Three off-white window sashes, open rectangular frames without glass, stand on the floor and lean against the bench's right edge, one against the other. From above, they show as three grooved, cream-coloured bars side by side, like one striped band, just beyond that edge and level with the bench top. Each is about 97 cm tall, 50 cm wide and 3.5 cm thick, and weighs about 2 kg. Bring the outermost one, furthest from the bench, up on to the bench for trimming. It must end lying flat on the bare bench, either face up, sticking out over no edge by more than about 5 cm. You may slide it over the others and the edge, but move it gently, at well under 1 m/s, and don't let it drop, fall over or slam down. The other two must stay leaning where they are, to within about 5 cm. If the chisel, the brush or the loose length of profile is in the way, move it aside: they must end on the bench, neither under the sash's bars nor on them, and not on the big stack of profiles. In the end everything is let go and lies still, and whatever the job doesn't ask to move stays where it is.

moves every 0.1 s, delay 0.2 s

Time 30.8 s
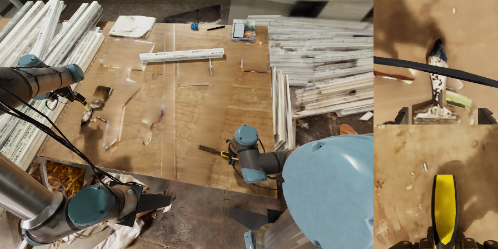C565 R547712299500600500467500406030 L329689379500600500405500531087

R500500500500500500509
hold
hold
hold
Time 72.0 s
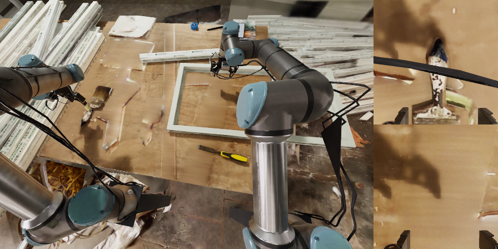C565 R548697422499600501401499513087 L329689379500600500405500531087

R645504493
R613503492
R667505477
R628504479
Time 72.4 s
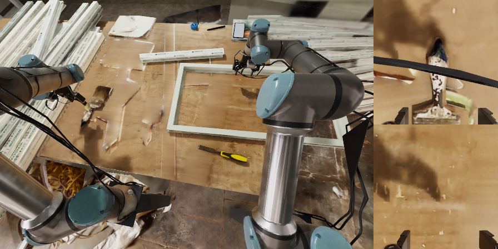C565 R582698423499600502401499513087 L329689379500600500405500531087

R666505461499500500500
R624503467
R655504447
R615503457
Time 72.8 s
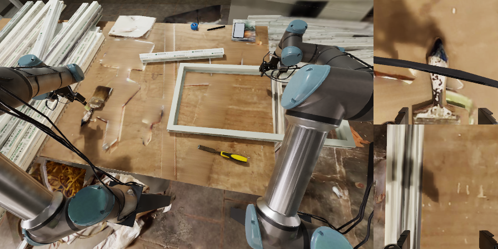C565 R620699417499600501401499513087 L329689379500600500405500531087

R640504437
R602503451
R620504433
R586503449
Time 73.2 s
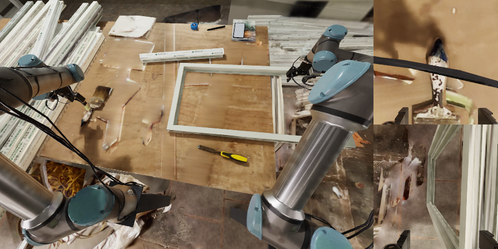C565 R655700404499600501401499513087 L329689379500600500405500531087

R598504435
R598504429
R592503428
R573503440
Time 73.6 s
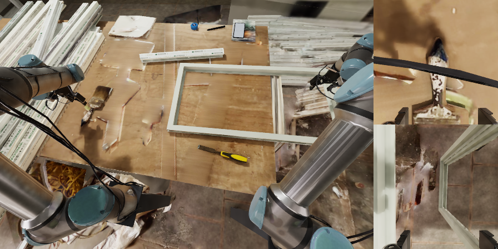C565 R682700388499600501401499513087 L329689379500600500405500531087

R546502461
R523501479
R508500493
hold
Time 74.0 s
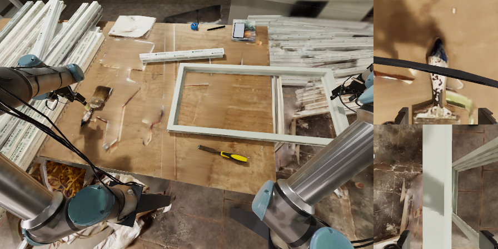C565 R703701372499600501401499513087 L329689379500600500405500531087

R495500505
R493500507
R492500507
R493500507
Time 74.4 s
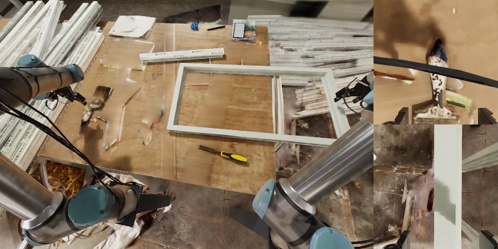C565 R705701369499600501401499513087 L329689379500600500405500531087

R495500505
R497500503
R499501500
R501502499
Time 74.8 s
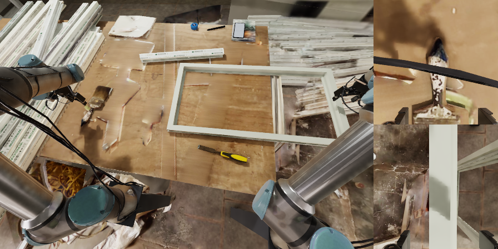C565 R703701371500600501401499513087 L329689379500600500405500531087

R502502498
R502502498
R502501498
R502500498
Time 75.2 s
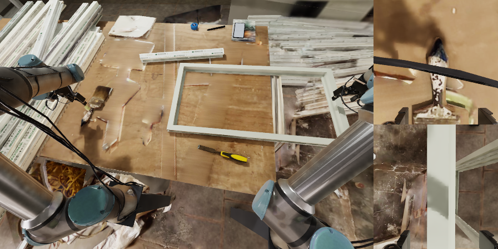C565 R703701372499600501401499513087 L329689379500600500405500531087

hold
hold
hold
hold
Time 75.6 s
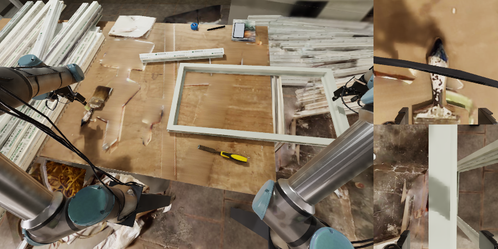C565 R704701371499600501401499513087 L329689379500600500405500531087

hold
R499504501499500499489
R499508501499500499489
R499511501499500499489
R498514501
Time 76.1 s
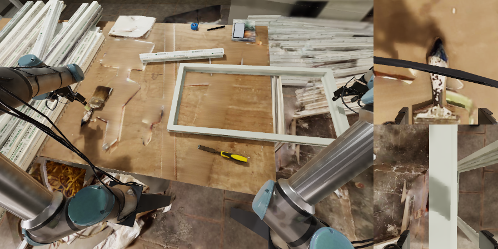C565 R704701371499600501401499513087 L329689379500600500405500531087

R498514501500500500495
R498514501
R498513501
R498512501
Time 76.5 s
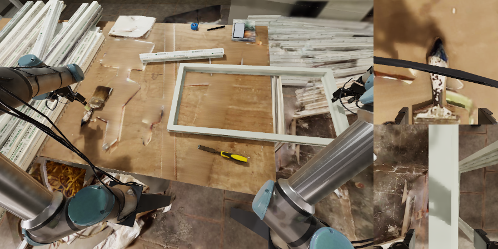C565 R704704371500600500401500513076 L329689379500600500405500531087

R498511500
R498510500
R499509500
R499508501
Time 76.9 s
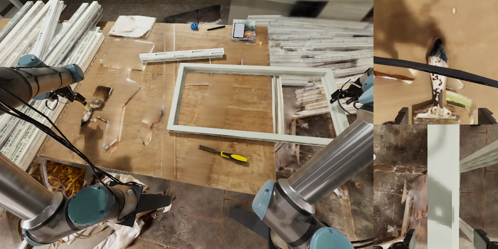C565 R703707371500600500401500513076 L329689379500600500405500531087

R499507501
R499507501
R499506501
R499506501
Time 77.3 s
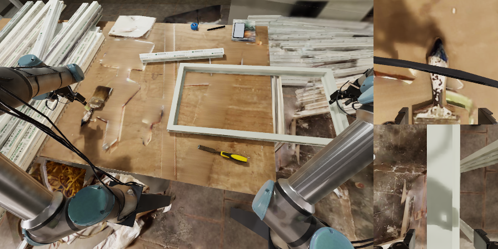C565 R703708371500600500401500513076 L329689379500600500405500531087

R499506501
R498506501
R498505501
R498505501
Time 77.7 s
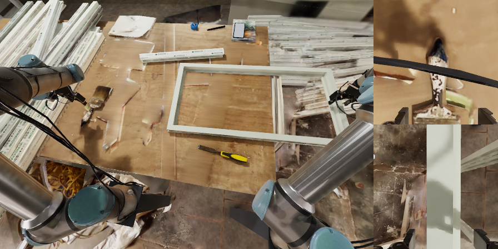C565 R703709371500600500401500513076 L329689379500600500405500531087

R498505501
R499505501
R499505501
R499504500500500500489
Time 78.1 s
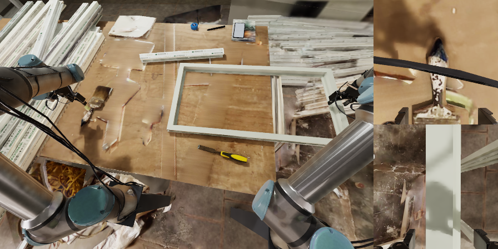C565 R703710371500600500401500513076 L329689379500600500405500531087

R499503500500500500489
R499502500500500500460
R499501500499500500460
R499501501499500500460
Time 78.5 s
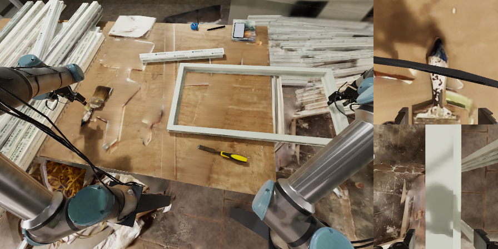C565 R703711371500600500401500513073 L329689379500600500405500531087

R499501501500500500460
R500500501500500500460
R499500501500500500460
R499500501500500500460
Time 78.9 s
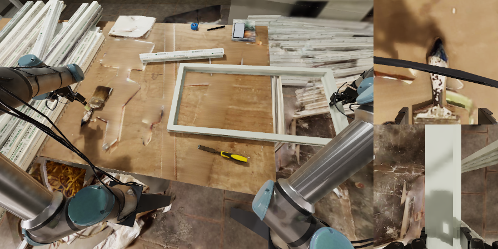C565 R703711371500600500401500513045 L329689379500600500405500531087

R500500501500500500460
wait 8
R495496501
R491491501501500499490
R486491502
R480491503
R479492504
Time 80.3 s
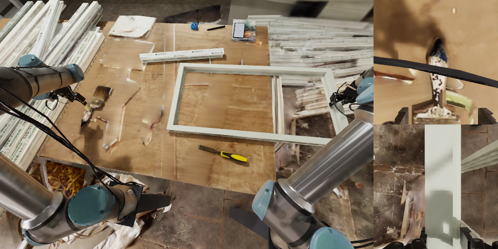C565 R702711371500600499401500513045 L329689379500600500405500531087

R478493505
R477494505
R476495505
R476495505
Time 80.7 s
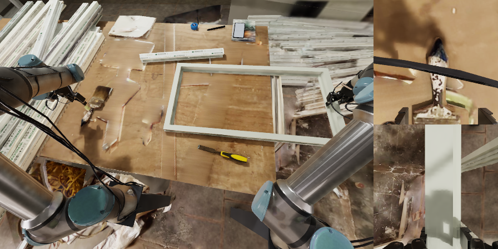C565 R697711371501600500401501513045 L329689379500600500405500531087

R478495504
R478495504
R478495504
R477495505
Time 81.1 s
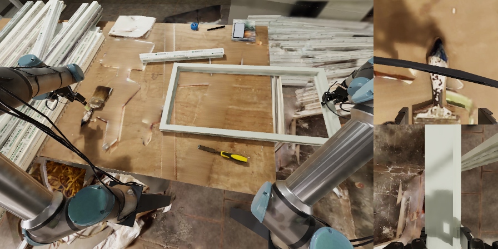C565 R691710372501600500401501513045 L329689379500600500405500531087

R477495505
R476495505
R476495505
R476495505
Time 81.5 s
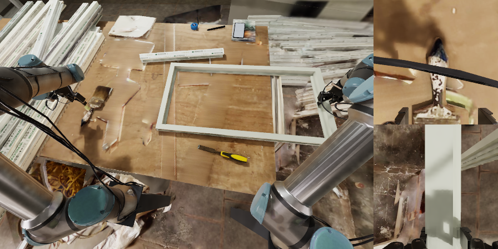C565 R686710373501600500401501513045 L329689379500600500405500531087

R478495504
R478495504
R478496504
R477496505
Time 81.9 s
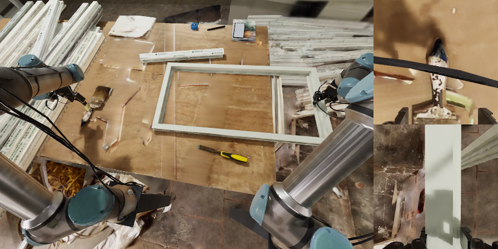C565 R680710374501600500401501513045 L329689379500600500405500531087

R477496505
R476495505
R476495505
R476495505
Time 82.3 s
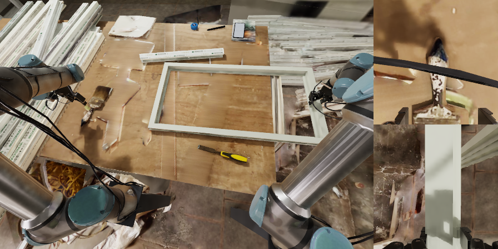C565 R674710374501600500401501513045 L329689379500600500405500531087

R478495504
R478496504
R478496504
R477496505
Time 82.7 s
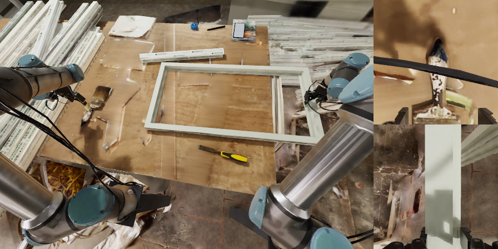C565 R668710375501600500401501513045 L329689379500600500405500531087

R476496505
R476495505
R476495505
R476495505
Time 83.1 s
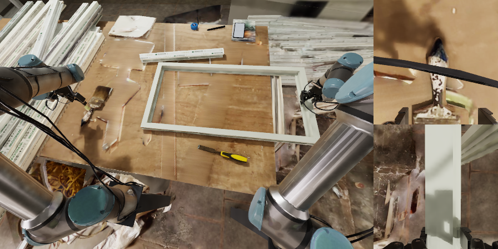C565 R663710376501600500401501513045 L329689379500600500405500531087

R478495505
R478496504
R478496504
R477496504
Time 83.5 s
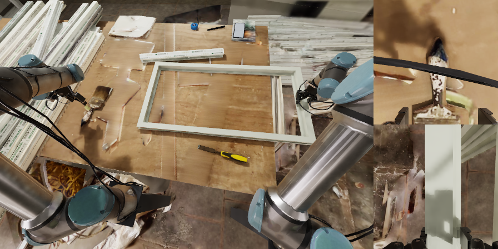C565 R657710377501600500401501513045 L329689379500600500405500531087

R476496505
R476496505
R476495505
R476495505
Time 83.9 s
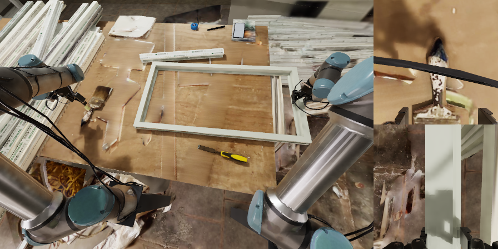C565 R652710377501600500401501513045 L329689379500600500405500531087

R478495505
R477496505
R477496505
R477496505
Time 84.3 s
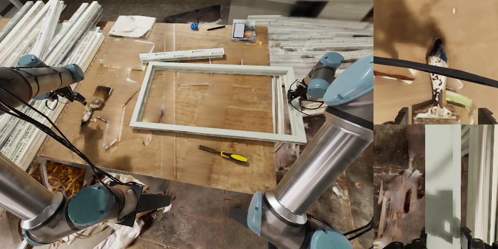C565 R646710378501600500401501513045 L329689379500600500405500531087

R476496505
R476496505
R476496505
R476496505
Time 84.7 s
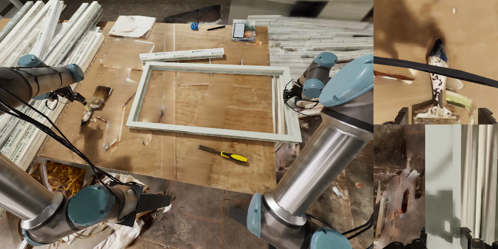C565 R640710379501600500401501513045 L329689379500600500405500531087

R477495504
R477495504
R477495504
R477496505
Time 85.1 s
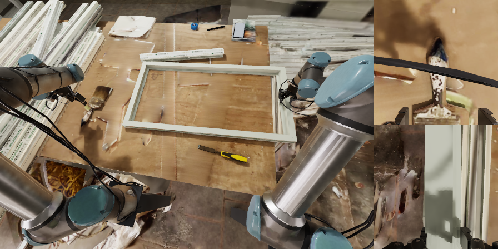C565 R634710380501600500401501513045 L329689379500600500405500531087

R476496505
R476496505
R476496505
R476496505
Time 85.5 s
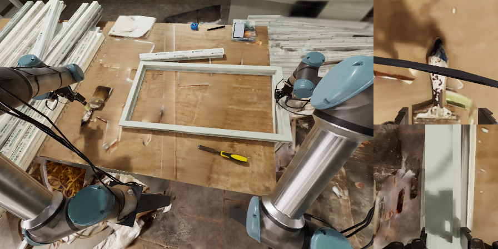C565 R629710380501600500401501513045 L329689379500600500405500531087

R477496505
R479496504
R480497504
R482497504
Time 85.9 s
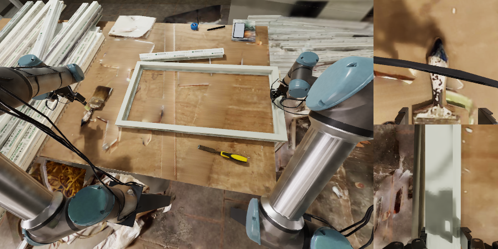C565 R623710381501600500401501513045 L329689379500600500405500531087

R483497504
R485497503
R486497503
R488497503
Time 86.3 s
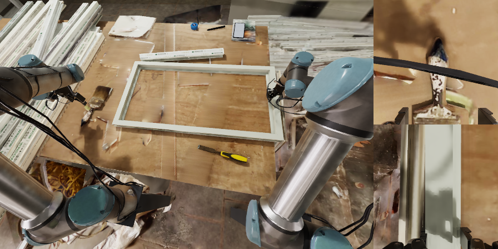C565 R618711382501600500401501513045 L329689379500600500405500531087

R489497503
R490497503
R491497503
R492498503
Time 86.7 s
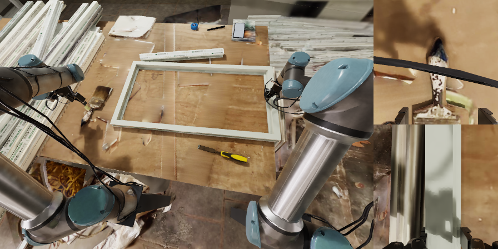C565 R615711382501600500401501513045 L329689379500600500405500531087

R492498503
R493498502
R494498502
R495498502
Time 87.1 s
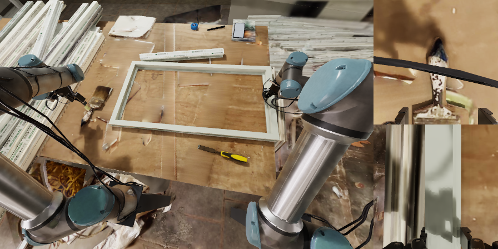C565 R613711383501600500401501513045 L329689379500600500405500531087

R495498502
R495498502
R495498502
R496498502501500501490
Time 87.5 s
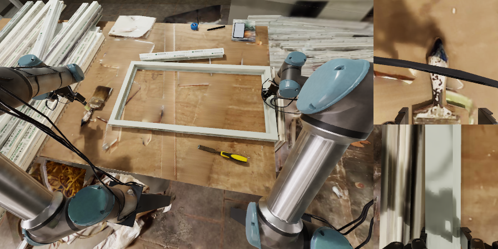C565 R612711383501600500401501513045 L329689379500600500405500531087

R496498501
R496499501
R495499501
R495498502
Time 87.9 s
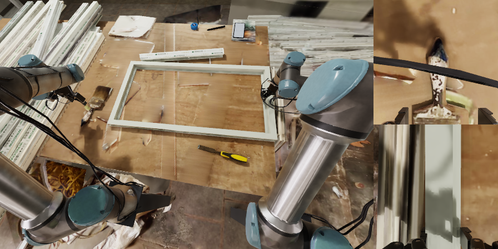C565 R611711383501600500401501513045 L329689379500600500405500531087

R495498502
R496498502
R497498502
R498498502
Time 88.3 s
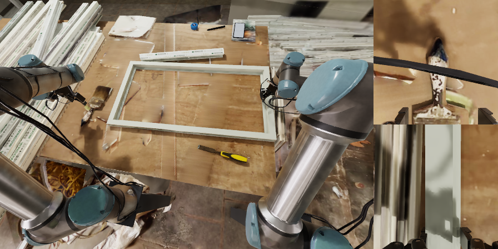C565 R610711383500600500401500513045 L329689379500600500405500531087

R499498501
R500498501
R500498501
R501498501
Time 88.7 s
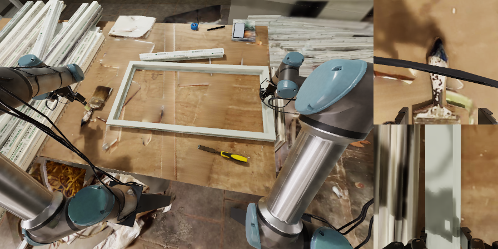C565 R609711383500600500401500513045 L329689379500600500405500531087

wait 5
R501502499
R501503499
R501504499
R500505499
R500506499
R500507499
R500507499
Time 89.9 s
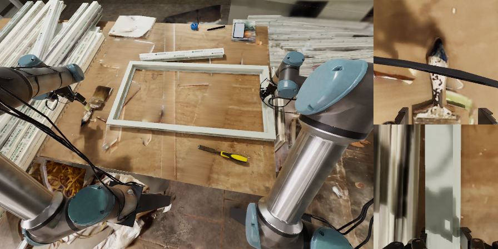C565 R609710384500600501401500513045 L329689379500600500405500531087

R500508498
R500508498
R500500500
hold
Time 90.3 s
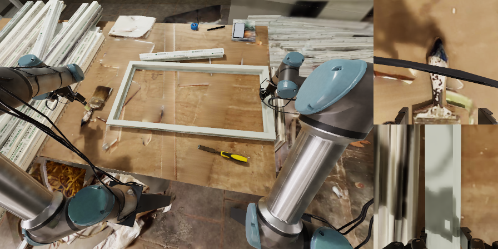C565 R609711384500600501401500513045 L329689379500600500405500531087

R500499499
hold
hold
hold
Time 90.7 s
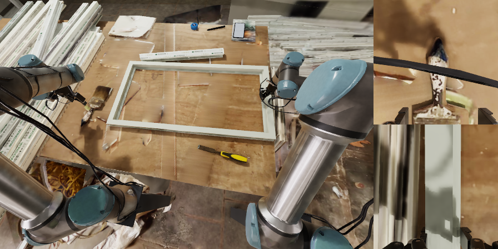C565 R609711384500600501401500513045 L329689379500600500405500531087

R500501500
R500502500
R499503500
R499504499
R499505499
R499506499
R499507499
R499508498
R499508498
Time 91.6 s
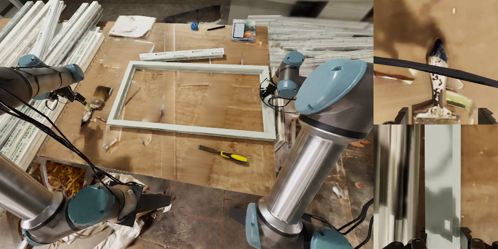C565 R610711384500600501401500513045 L329689379500600500405500531087

R500500500
hold
R500499499
hold
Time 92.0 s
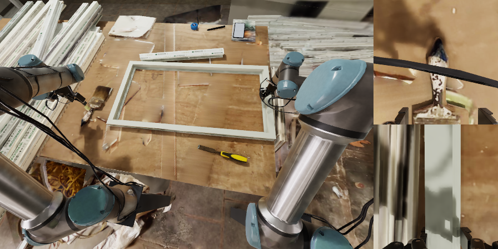C565 R610711384500600502401500513045 L329689379500600500405500531087

hold
R500501500
R500502500
R499503500
